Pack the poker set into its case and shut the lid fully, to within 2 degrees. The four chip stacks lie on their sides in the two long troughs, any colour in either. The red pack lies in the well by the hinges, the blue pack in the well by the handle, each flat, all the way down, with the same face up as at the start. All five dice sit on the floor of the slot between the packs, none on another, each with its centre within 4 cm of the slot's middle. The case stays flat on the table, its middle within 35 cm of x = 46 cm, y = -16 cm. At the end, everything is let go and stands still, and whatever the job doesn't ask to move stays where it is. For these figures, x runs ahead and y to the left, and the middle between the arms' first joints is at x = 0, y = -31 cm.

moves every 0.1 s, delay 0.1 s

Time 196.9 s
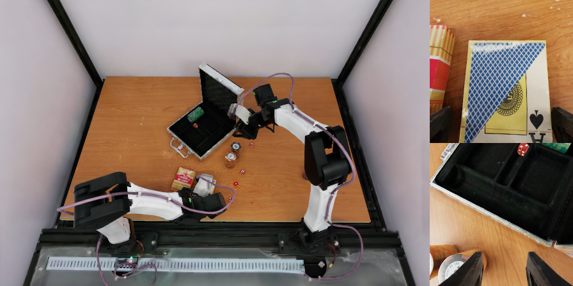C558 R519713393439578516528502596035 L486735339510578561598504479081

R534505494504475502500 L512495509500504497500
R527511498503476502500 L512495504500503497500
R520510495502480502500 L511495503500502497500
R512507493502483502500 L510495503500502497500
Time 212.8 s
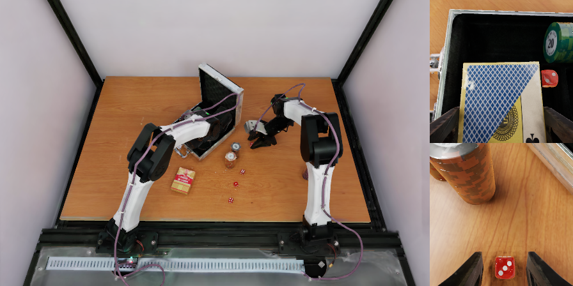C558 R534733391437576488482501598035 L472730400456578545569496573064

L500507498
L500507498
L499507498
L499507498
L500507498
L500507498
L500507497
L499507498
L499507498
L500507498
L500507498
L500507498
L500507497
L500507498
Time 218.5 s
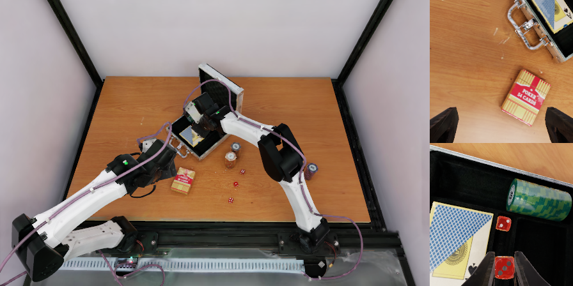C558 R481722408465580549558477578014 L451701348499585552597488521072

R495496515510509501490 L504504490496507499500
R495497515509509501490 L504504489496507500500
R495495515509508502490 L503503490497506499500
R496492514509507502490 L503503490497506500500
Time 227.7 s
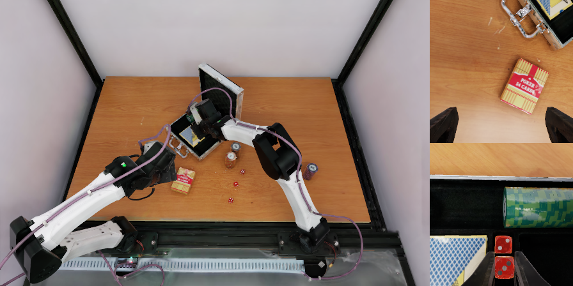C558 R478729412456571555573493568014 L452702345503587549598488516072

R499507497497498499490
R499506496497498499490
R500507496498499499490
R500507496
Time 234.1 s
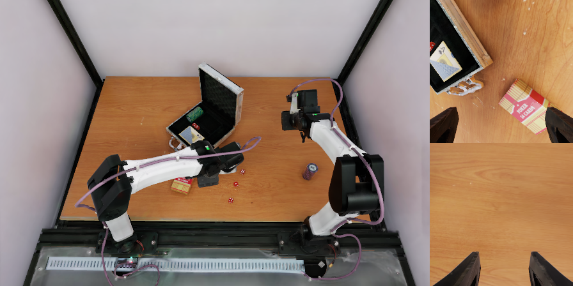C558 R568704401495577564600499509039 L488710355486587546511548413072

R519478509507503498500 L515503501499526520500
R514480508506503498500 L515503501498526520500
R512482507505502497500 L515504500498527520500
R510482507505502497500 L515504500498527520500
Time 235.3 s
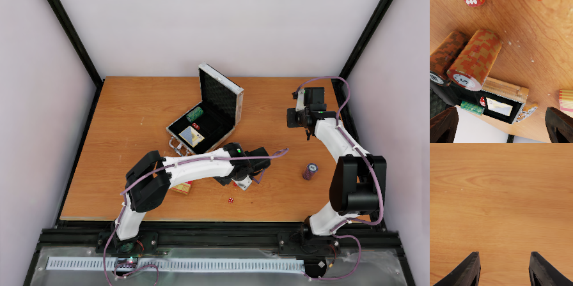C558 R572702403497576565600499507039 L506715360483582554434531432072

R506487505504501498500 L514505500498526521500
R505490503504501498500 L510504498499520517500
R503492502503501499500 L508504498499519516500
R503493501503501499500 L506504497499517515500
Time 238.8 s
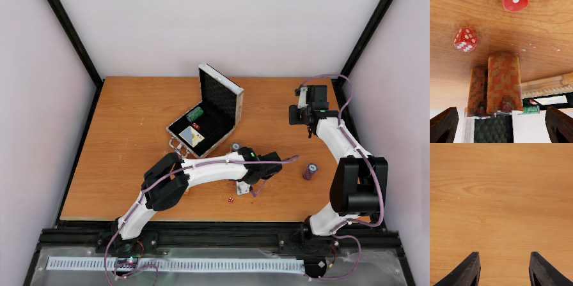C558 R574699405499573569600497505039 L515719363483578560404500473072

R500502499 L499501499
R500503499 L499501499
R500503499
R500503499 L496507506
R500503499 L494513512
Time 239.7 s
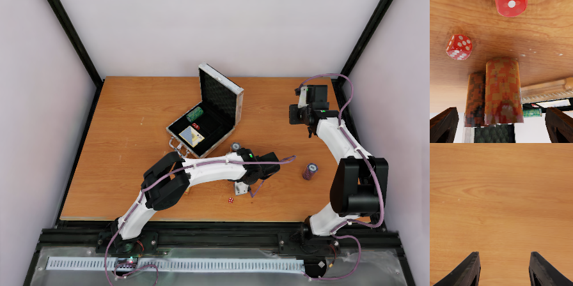C558 R574698405499572569600497505039 L514722364483578561403499475072

R500503499 L495515516
R500503499 L497514513
R500502499 L497513512
R500502499 L497513510
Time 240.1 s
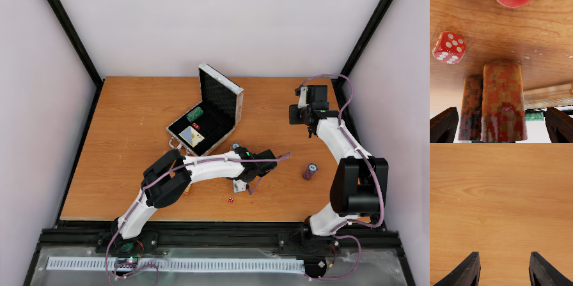C558 R574698405499572569600497505039 L513725368483578561403499474072

R500502499 L496513511
R500502499 L496513511
R500502499 L496511509
R500502499 L497509507
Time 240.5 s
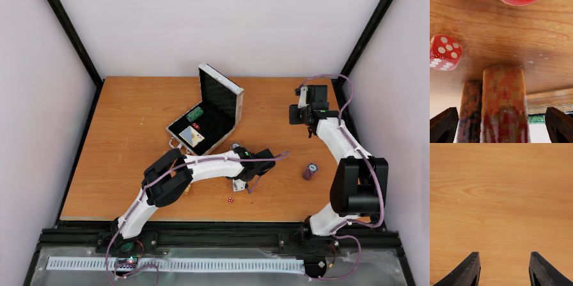C558 R574698405499572569600497505039 L513727369483577561403499475072

R500502499 L497507505
R500502499 L497506505
L497506504
L496506504
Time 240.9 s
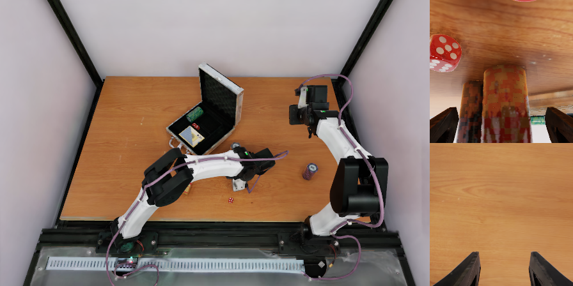C558 R574698404499573569600497505039 L513728370484577561403499475072

L496506504
L496506504
L496506504
L496506504
L497506504
L498505502
L500503500
L501501499
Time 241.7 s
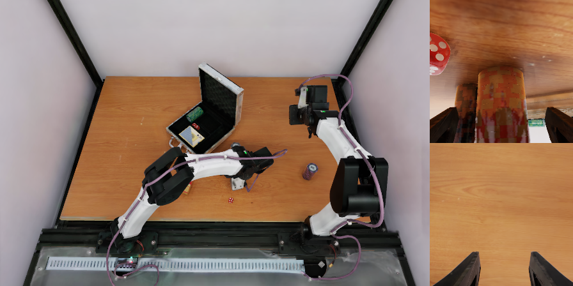C558 R574698404499573569600497505039 L511729371482577561404499473072

L502501499
L502501499
L502501499
L501501499
L502500499
L501500499
L501500499
L501500498
L501500499
L501500499
L501500499
L501500498
L501500499499500500460
L501500499499500500460
L501500499499500500470
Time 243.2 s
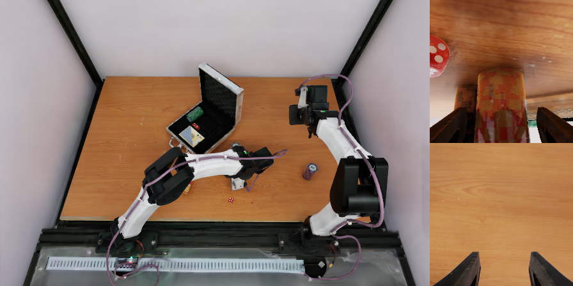C558 R574698404499573569600497505039 L511729371482577561404499473048

L502500499499500500489
L501500499499500500489
L501500499499500500489
L499484498498500499490
L496468497498499498490
L487460495497494492490
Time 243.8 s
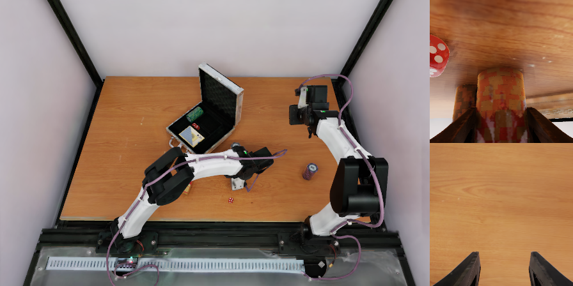C558 R574698404499573569600497505039 L511729371482578560404498473039

L478454494496488486490
L470450494497483479490
L464450493498480476490
L462457492499479475490
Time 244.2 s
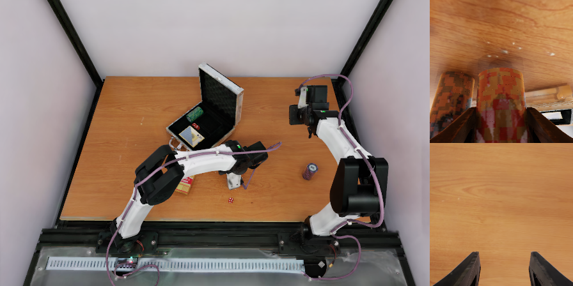C558 R574698404499573569600497505039 L505724369483583553406503465039

L464465490498479474490
L466473490498479474490
L469475492498479473490
L472476494499479472490
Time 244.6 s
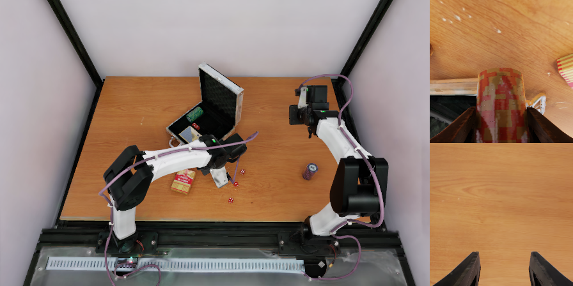C558 R574698404499573569600497505039 L490718365487588545416515447039

L473476495500479471490
L474477495500479471490
L474478496500479471490
L475478498500479471490
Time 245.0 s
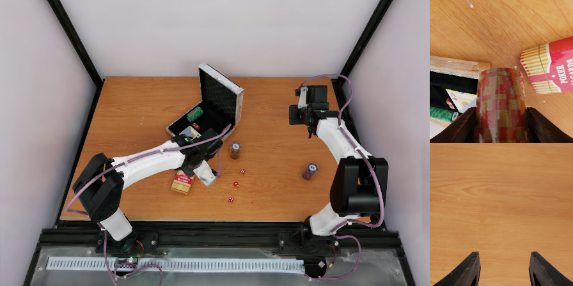C558 R574699404499573569600497505039 L476716361495592540433527431039

L476479501500479471490
L476480505500480471490
L477480509500481471490
L480480517500481471490
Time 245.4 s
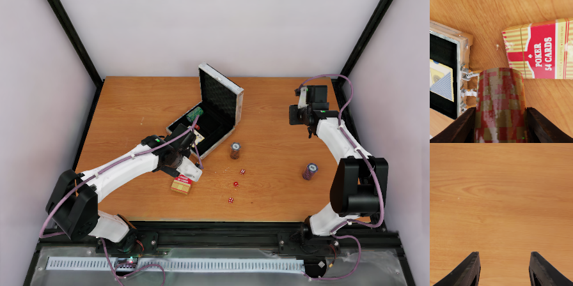C558 R574699404499573569600497505039 L463714360505593536456535417039

L484479523500482471490
L493478532501483471490
L499478538501484471490
L509477543502484471490
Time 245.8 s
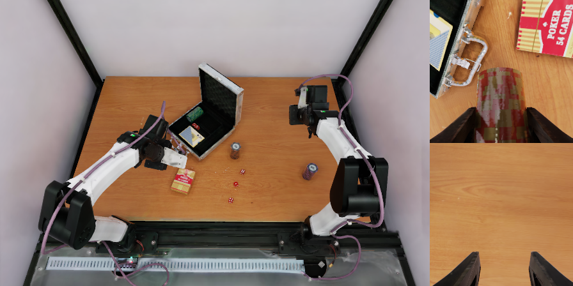C558 R574699404499573569600497505039 L452713365515593534483536408039

L516476550502484471490
L523472555504484470490
L525469557505483470490
L526468557505482470490
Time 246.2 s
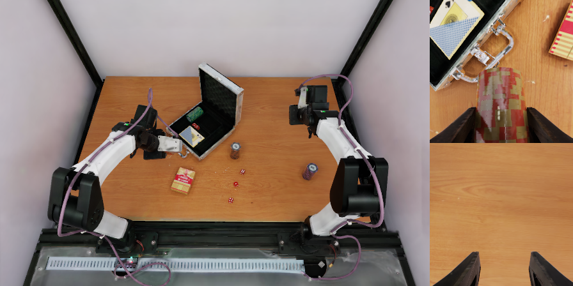C558 R574699404499573569600497505039 L451714375526591532506531405039

L527468557505481470490
L527469557505481470490
L526469558505481470490
L525469558504480470490
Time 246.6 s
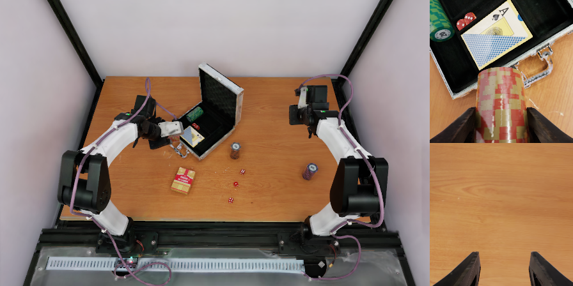C558 R574699404499573569600497505039 L454714388535587535530525408039

L525469559505480470490
L522467547507486475490
L521469543507488476490
L520469540508489477490
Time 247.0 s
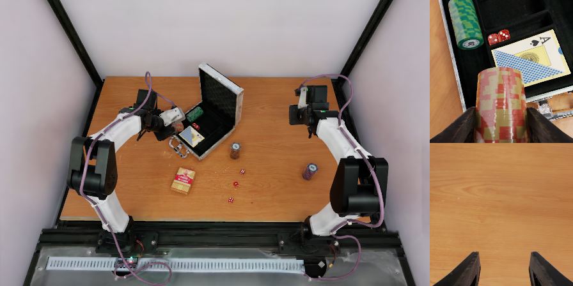C558 R574699404499573569600497505039 L457716399542582539551514415039

L520469542508489478490
L518469537509492481490
L516469532509493482490
L515469528510494483490
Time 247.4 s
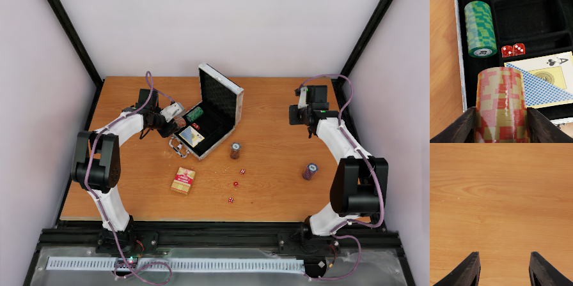C558 R574699404499573569600497505039 L459719404545579542562506421039

L514471527510495484490
L514474524510496485490
L514478521509497485490
L513480519509497486490
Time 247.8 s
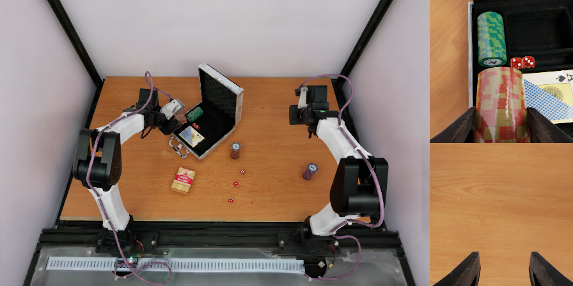C558 R574699404499573569600497505039 L459719408547575546567503426039

L513481517508497486490
L512480516508498487490
L512476515509499488490
L511474514509501490490
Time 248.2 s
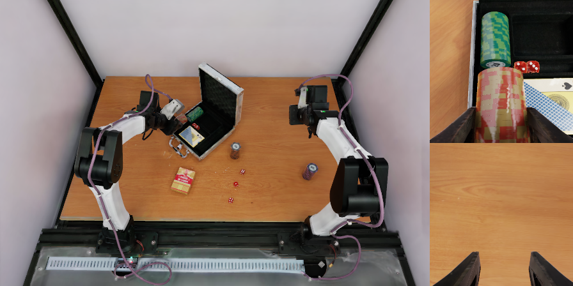C558 R574699404499573569600497505039 L460721410548574547571499429039

L511472513509502491490
L511472513509502491490
L511473512509502491490
L511473512509502491490
L511473512509502491490
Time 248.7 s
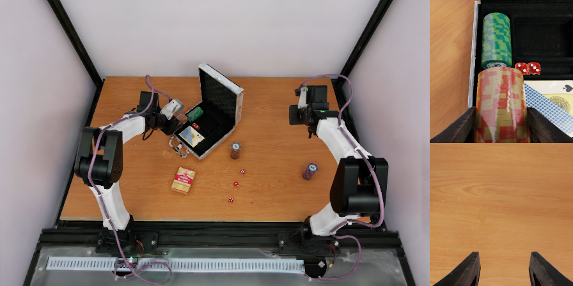C558 R574699404499573569600497505039 L460721410549573548571499430039

L511473512509502492490
L511473512509502492490
L510473512509502492490
L511473512509502492490
L511473512509502492490
L511473512509502492490
L511473512509502492490
L511473512509502492490
L510474511509502493490
L508477510508502494490
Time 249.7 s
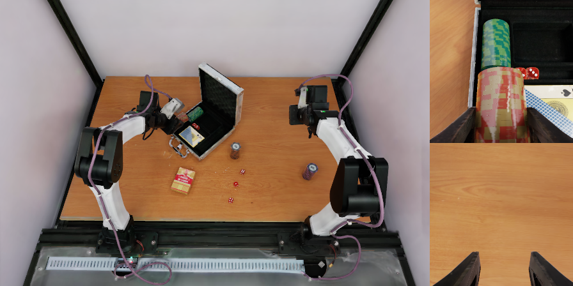C558 R574699404499573569600497505039 L461720411551571549571497430039

L505480508507502496490
L503483507506501497490
L502484506505501498490
L502485506505500498490
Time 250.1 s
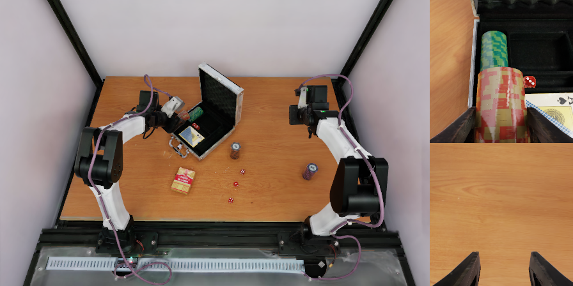C558 R574699404499573569600497505039 L462718412554568550570497429039

L501485506505500499490
L501486506505500499490
L501486505505500499490
L501486505505501499490
L501490506504500499490
L501495506504499500490
L500499506503499500490
L500503507503498501490
L500509505
L500513505
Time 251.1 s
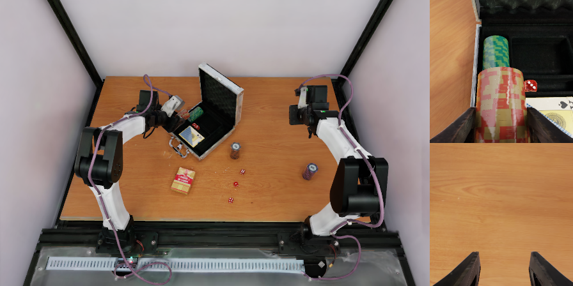C558 R574699404499573569600497505039 L463718413554567551571497429039

L499516503
L499516503
L499515503501498502490
L499514504502498502490
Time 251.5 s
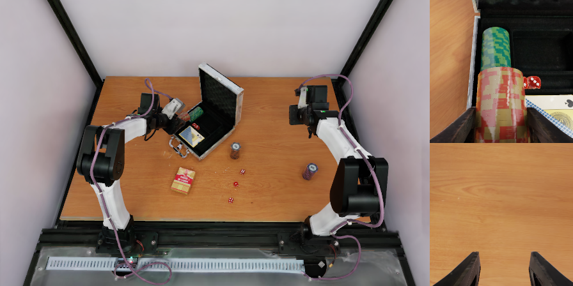C558 R574699404499573569600497505039 L463722413554567551571497430039

L499513504502498502490
L499513504502499502490
L499511504502499502490
L499510504503499502490
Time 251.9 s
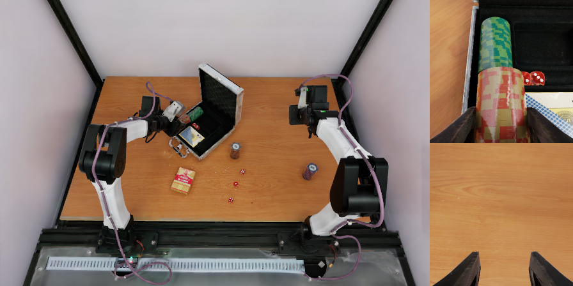C558 R574699404499573569600497505039 L463726413554567551571496430039

L499510503503499502490
L499510503503499502490
L499508504502499502490
L499505504502499502490
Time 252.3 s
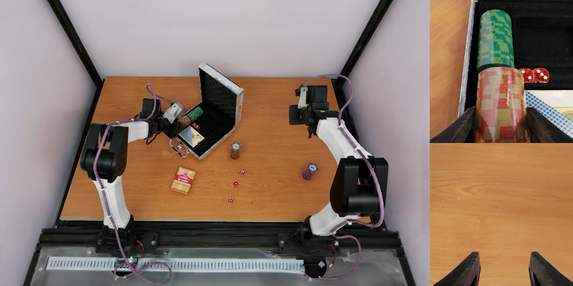C558 R574699404499573569600497505039 L463729413554567551571496430039

L499502503502499502490
L499501503502499502490
L499501503502499502490
L499501503502499502490
L499501503502499502490
L499501503502499502490
L499502503502499502490
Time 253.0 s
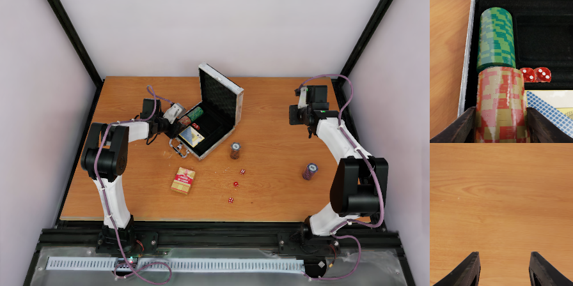C558 R574699404499573569600497505039 L463729413554567551571497430039

L499502502
L500502500
L500502499
L500502499
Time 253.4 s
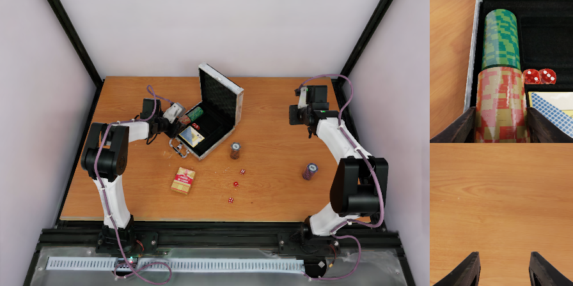C558 R574699404499573569600497505039 L462729414553567553572498431039

hold
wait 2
L501501499500500501514
L500501499500500501507
L500501500500500501505
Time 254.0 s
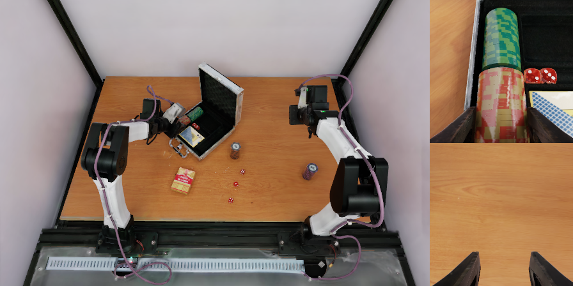C558 R574699404499573569600497505039 L462729414553566553572499430045

L498504498
L498506496497499502500
L497507495496499502500
L496508495496499502500
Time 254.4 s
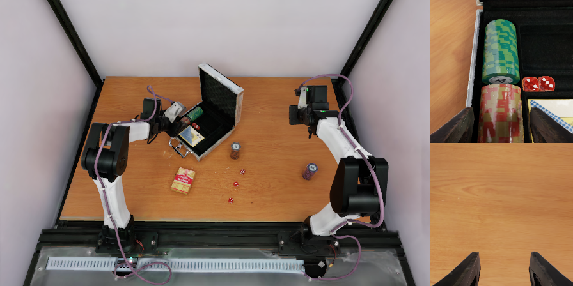C558 R574699404499573569600497505039 L463728415553564555571500430046

R486503494500501500506 L494496492496499502500
R473506488499503500506 L492484490496499502500
R471506486499503500500 L491481489496499502500
R463501485501504500514 L483474484495495502500
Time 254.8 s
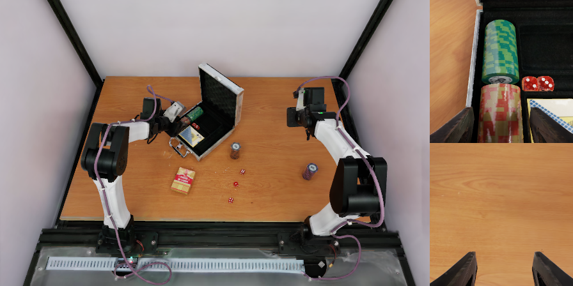C558 R571702402499575566600497505045 L463726415553565555571500430046

R465496484503506501514 L476472481495492502500
R463497481503508500508 L468474476494488503500
R472496486503507500500 L472486477492489503500
R473497487503508500513 L470494474490488503500
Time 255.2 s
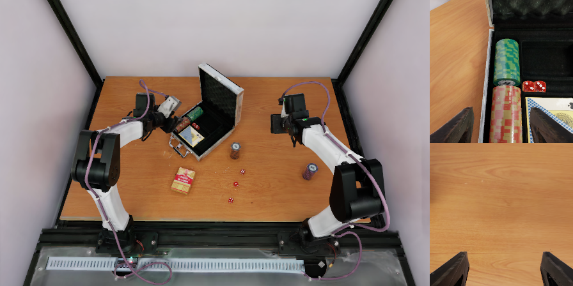C558 R558704397499576565600497505058 L459715413551562560575503434046

R474499486503509500514 L468499472489486503500
R468501481503510500509 L461500467488484503500
R472500484502507500500 L467499472489486503500
R474499484502509500513 L468497474491486502500
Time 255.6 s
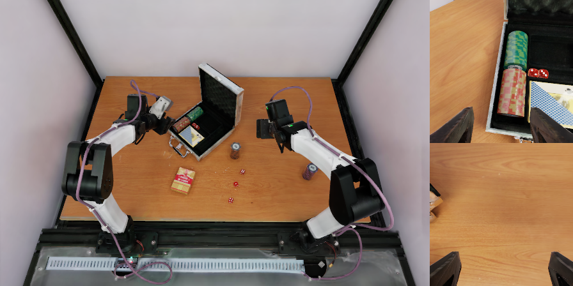C558 R548705392501576566600497502071 L451710408543564563581503442046

R476501484502510500513 L468501473490486502500
R469503481501510499509 L463504468489485502500
R474503484501507499500 L469505473489487502500
R475506485500508499500 L471503474490488502500
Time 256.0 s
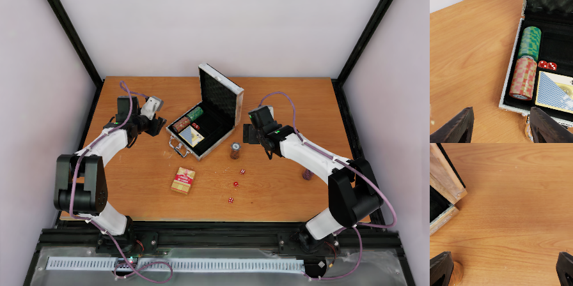C558 R538706387502575566600499498084 L443705403536565567587503451046

R475505487501510498500 L473506474490488502500
R467505485501510498500 L469508470489487502500
R471501488502508499500 L474509474490489502500
R472499488502508499500 L476508475490490502500
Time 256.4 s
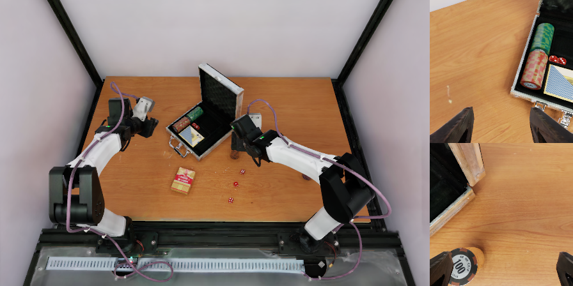C558 R528710381505576564600498495084 L436702399529566570592503460046

R474499488503510499500 L478510476490490501500
R466501486503510498500 L476511474489490501500
R472501487502507498500 L480511476490491501500
R474502486502508498500 L483510478490492501500
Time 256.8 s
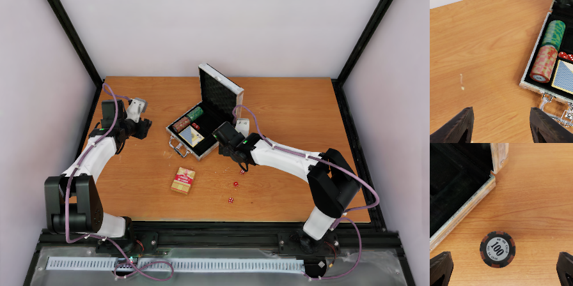C558 R517712377507577564600499491084 L431700396523566571594503466046

R476501487502509498500 L485512479490493501500
R467501485503509498500 L483513478490492501500
R473501486503507498500 L485513480491493501500
R474503484502507497500 L486512480491494501500
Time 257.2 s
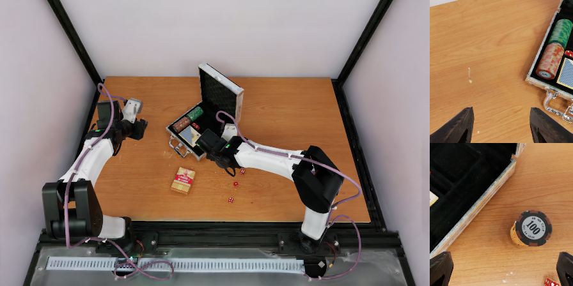C558 R507714372509577563599500486084 L428699394520567571596503471046

R476502485502508497500 L488512481491494500500
R468502483503508497500 L487512481491494500500
R475502484503506496500 L489512482491495500500
R477504482503506496500 L491513482491495501500
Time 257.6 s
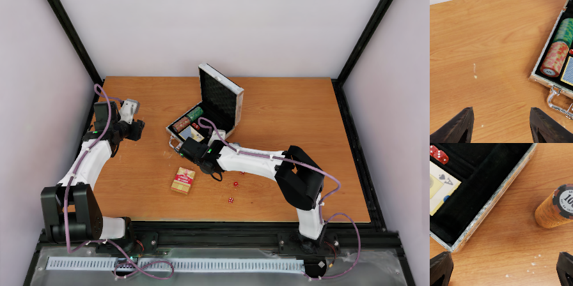C558 R496716368510578561598501482084 L426698393518567572596503474046

R477503484503507496500 L492514483491496501500
R469503483503508496500 L492514484491496500500
R476503484503506496500 L493514484492496500500
R478505482503506495500 L494513485492496500500
